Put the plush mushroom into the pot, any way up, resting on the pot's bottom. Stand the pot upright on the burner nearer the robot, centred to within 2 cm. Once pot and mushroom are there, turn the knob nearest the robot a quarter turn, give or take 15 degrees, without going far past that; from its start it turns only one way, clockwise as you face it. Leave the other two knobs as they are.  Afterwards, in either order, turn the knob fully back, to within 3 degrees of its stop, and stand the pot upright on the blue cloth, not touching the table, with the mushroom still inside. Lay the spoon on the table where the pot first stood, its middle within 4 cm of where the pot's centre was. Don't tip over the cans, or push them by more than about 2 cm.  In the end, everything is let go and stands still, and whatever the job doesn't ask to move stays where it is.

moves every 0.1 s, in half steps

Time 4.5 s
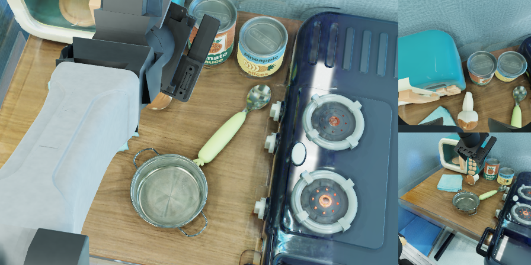C567 R486663344516573566592514463073

R498544487487504500500
R498544487487504500500
R499540485489504501500
R500528487491502501500
R499518489
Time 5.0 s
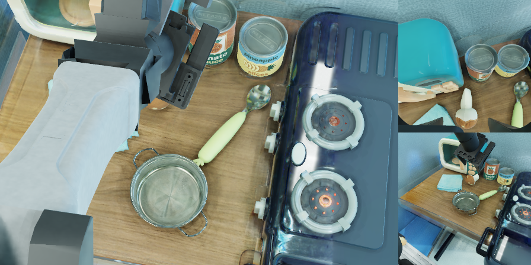C567 R485668343517576563591512461073

R500510494
R500506494
R499504496
R499502496
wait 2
R499514502505502504500
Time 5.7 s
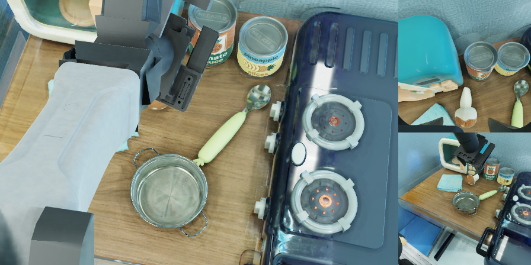C567 R485669343517577562591512460073

R499524508510502508500
R497538509508502507500
R494538517509500505500
R497522522509500503500
R495516521509500503500
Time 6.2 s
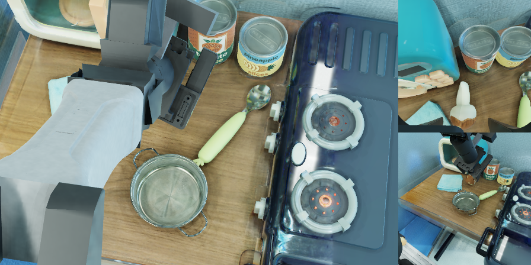C567 R485678341517578561590513458073

R495510521510498501500
R496510520509498503500
R496514513506498502500
R494514513506498502500
R494512513506498502500
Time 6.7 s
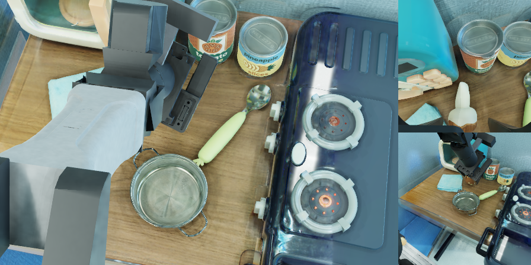C567 R485681342517577561590514458073

R494506513506498502500
R492506512
R492506510504498501500
R490506509
R493502508
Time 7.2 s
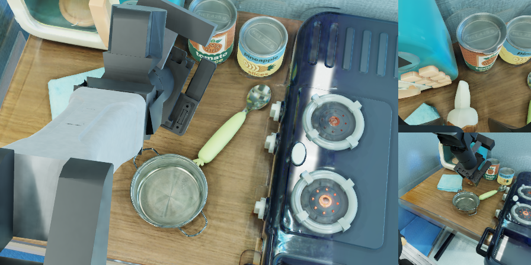C567 R484684342517577561590514458073

R495498509
R497496509
R496494511
R497494509
R495496509
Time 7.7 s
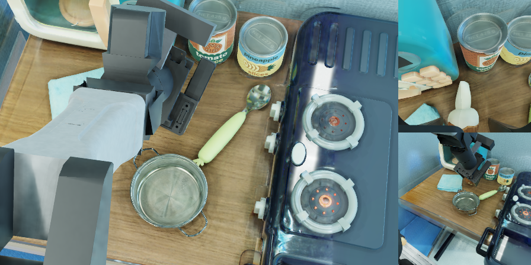C567 R484684342517577562590514458073

R496496507
R496498505
hold
hold
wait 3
R500498500500498500495
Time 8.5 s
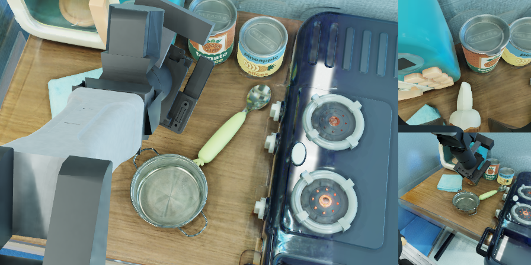C567 R484684343516576563590514459072

R502498501500498500495
R502498501500500500490
R502498501500500500490
R502498501500500500495
R502498501500500500490
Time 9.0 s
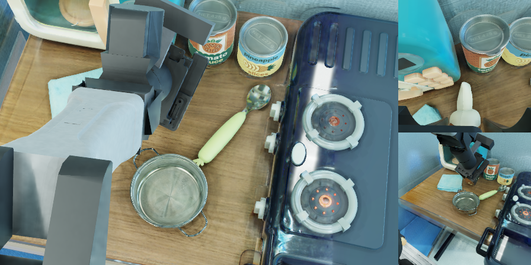C567 R484684343516576563590514459054

R502498501500500500490
R502498501500500500490
R500498500500500500490
R500498500500500500490
R499498502500498500490
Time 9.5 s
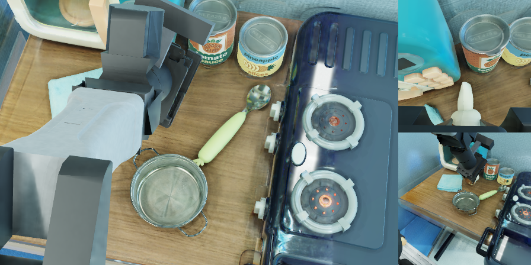C567 R484684343516576563590514459037

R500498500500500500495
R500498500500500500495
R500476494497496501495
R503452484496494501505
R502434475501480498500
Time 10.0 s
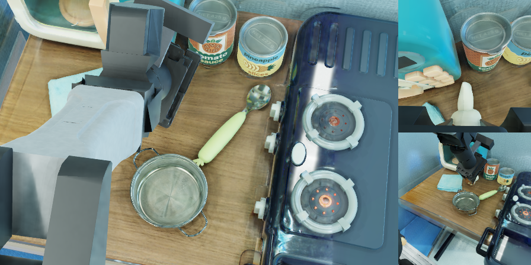C567 R483683342515578561591514460036

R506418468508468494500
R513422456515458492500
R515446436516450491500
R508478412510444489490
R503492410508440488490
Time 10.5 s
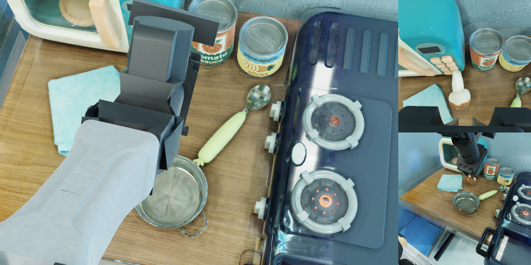C567 R487673332502573568598513484018

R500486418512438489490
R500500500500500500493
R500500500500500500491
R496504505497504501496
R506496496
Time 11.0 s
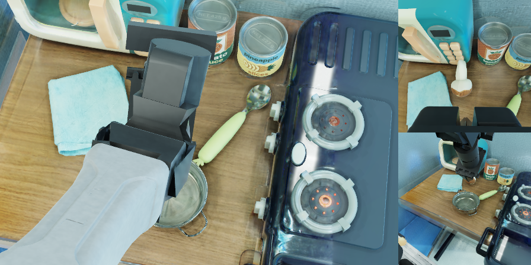C567 R486673328494572569599513495000

R508494496
R508494496
R504496508499504497540
R502498520497504497540
R498500531496504494540
R495504539491506495537
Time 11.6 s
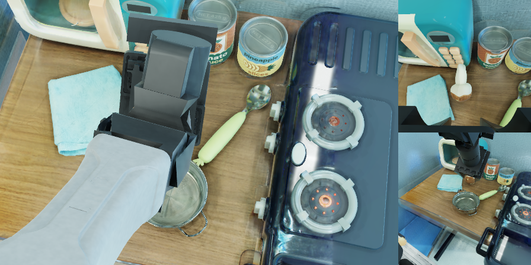C567 R486673331494572569599512495052

R492508537489506494520
R493510533487508494509
R499520527489508496500
R503528522491508497500
R504536518492508497500
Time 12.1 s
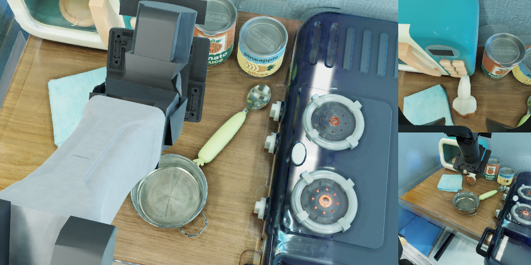C567 R485676338496575566599511494066

R504534520495508496500
R502518524499506496500
R504506531506504496500
R507500536508504494500
R507500536508504494500
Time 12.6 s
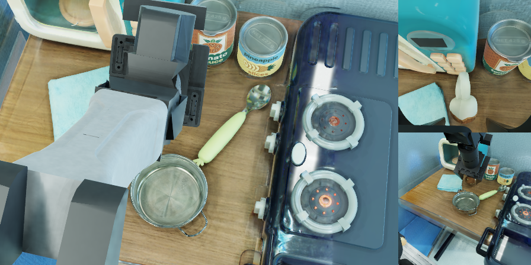C567 R484681339496578563599511493066

R506504534506504496500
R504506531506504496500
R505502529506506496500
R505502529506504496500
R505500529506504496500
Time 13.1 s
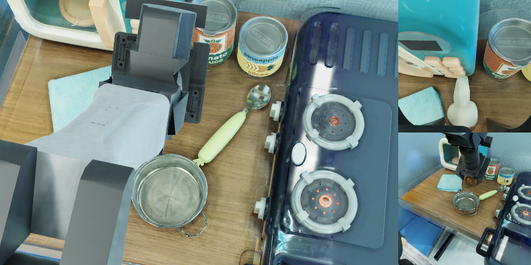C567 R485684341496578563599511493066

R504498527506504496500
R504496520506504496500
R502494518506504496500
R502494518506504496500
R503494516506504496500
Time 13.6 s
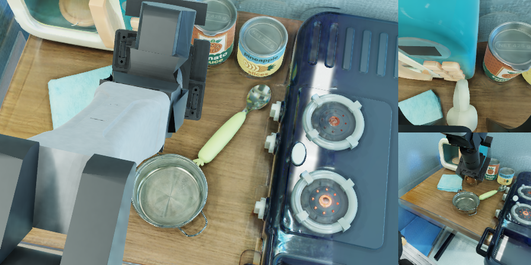C567 R485684343496577564599511493066

R504496514503504497500
R505496510
R504498506
hold
hold
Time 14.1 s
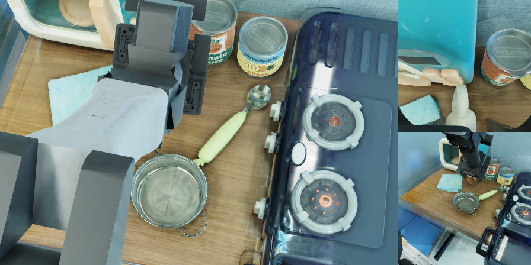C567 R485683345499576565599509491066

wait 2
R494504500
R487508500
R485508501
R489508501500500500495
R496506499500500500495
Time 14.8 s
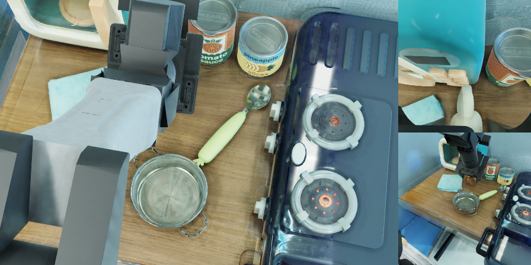C567 R483684345498576565599509492061

R501504498500502500490
R501504496500500500490
R502506494498500499495
R502506494498500499490
R502506494498500499490
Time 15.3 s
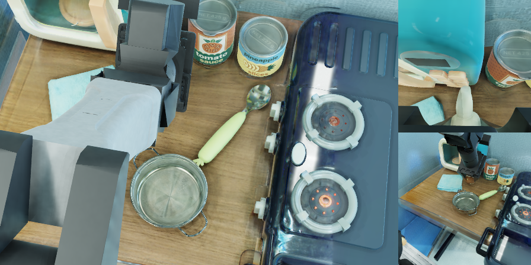C567 R483683346499576565599509491041

R500506494498500499490
R500506494498500499490
R500506494498500499490
R500506494498500499490
R500506494497500501490
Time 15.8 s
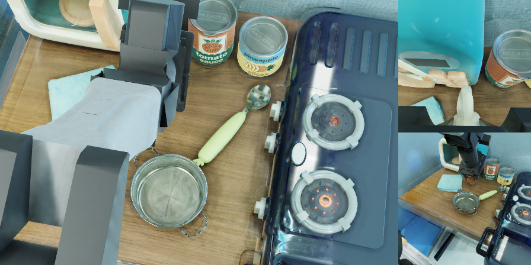C567 R483683346499576565599509491036

R500506494497500501495
R499506496497500501495
R499506496497500501495
R499506496497500501505
R499504496
R499504496
R499502496
R497502495
R497502497
R497502497
hold
R498480476496498501500
R494460454491494501500
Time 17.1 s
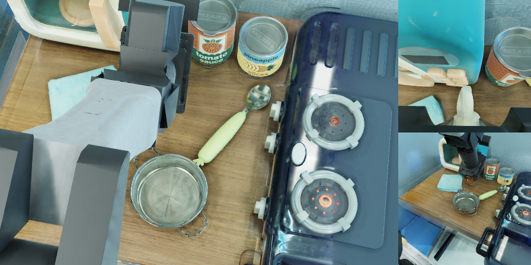C567 R483684345499577564599509491036

R497444427488482498500
R500428407487472494500
R509430404490460492500
R514442401488454492500
R510462421489458494500
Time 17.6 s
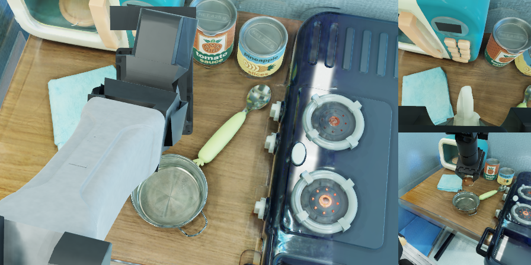C567 R485676330493582557600505505036

R505474415487456496500
R504474413487454496500
R505470422491458495500
R507464430493462496500
R503466440495464496500
